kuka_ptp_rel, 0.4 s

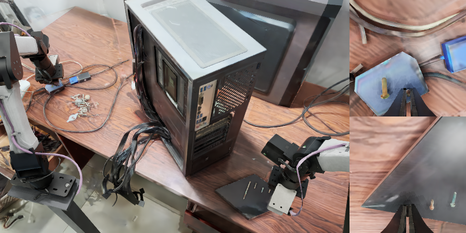R joints 58 93 48 -45 0 -108, 133 -265 36, 0 0 -100, 25 97 0, 2. L joints 23 120 82 -38 0 -1, 407 649 39, 23 10 -97, 41 -91 0, 4. Camera -244 -18 827, 60 14 -79, 23 -97 0

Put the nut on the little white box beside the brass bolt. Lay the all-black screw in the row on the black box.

R: GRIP(0.0)
L: PTP_REL {A1 0.05, A2 -0.07, A3 -0.31, A4 0.23, A5 0.03, A6 0.06}
L: GRIP(0.0)
